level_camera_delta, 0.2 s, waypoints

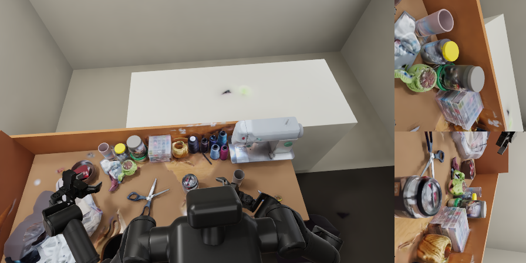R 35 1172 383, -88 25 42, 43 0 90, 107. L -533 1087 413, 34 56 75, 91 1 -41, 107. Camera 1325, -2 85 53, 100 2 0

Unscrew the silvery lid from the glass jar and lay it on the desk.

R500500500500500500500 L542507528501514498500
